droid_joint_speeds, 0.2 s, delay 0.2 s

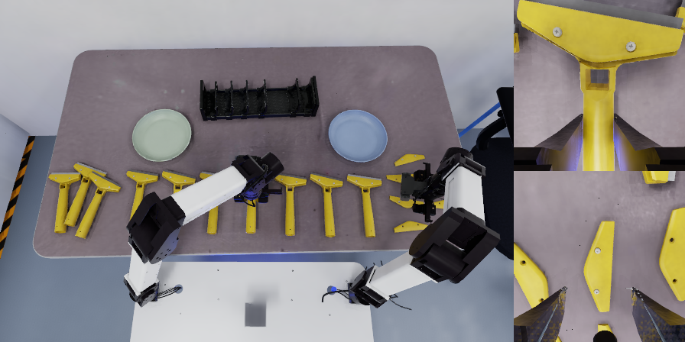R joints -35 102 72 -58 0 -114, 267 -482 57, 0 0 -100, 98 -18 0, 53. L joints -49 117 89 -59 -4 -48, 268 9 48, 6 0 -100, -2 -100 0, 24. Camera 11 -6 964, 35 0 -94, 1 -100 0

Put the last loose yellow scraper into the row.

[0.00, 0.00, 0.00, 0.00, 0.00, 0.00, 0.40, 0.01, 0.10, -0.13, 0.21, 0.00, 0.01, 1.00]
